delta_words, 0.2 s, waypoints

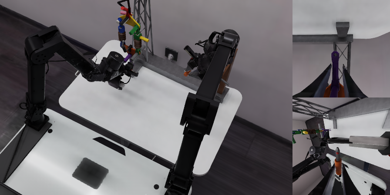R 152 922 756, -51 80 31, 68 60 -42, 14. L -70 1103 961, 45 49 75, -86 -2 52, 29. Camera 1233, 0 82 57, 100 0 0

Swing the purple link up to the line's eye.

R right 0 close 14 L right 6 down 3 away 5 cw 1 open 1
